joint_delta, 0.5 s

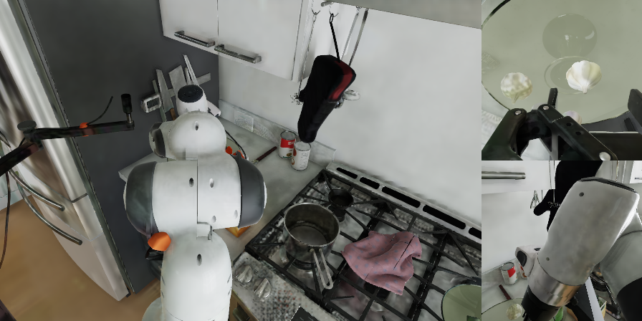R joints 8 5 43 -118 -10 150 8, 439 520 205, 32 35 -88, -74 67 0, 73. Camera -117 -214 892, 56 53 -63, 70 -72 2

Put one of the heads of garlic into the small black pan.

R520565485524414519559500
